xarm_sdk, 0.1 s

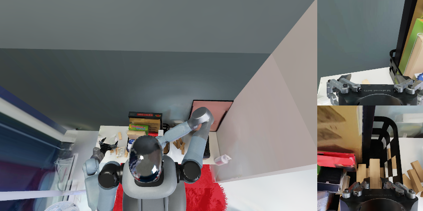R 316 -87 111, 33 -11 -94, -8 -99 9, 23. L 300 334 225, 79 -21 -57, -26 -97 -1, 104. Camera -89 -50 1445, 50 0 -87, -2 -100 -1
right.set_servo_cartesian([316.2, -87.4, 110.5, 174.7, -19.9, -2.6])
right.set_gripper_position(187)
left.set_servo_cartesian([299.9, 334.4, 224.9, -179.4, -55.0, -15.5])
left.set_gripper_position(850)

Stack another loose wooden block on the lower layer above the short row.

right.set_servo_cartesian([316.5, -90.3, 84.5, 174.4, -19.8, -2.6])
right.set_gripper_position(132)
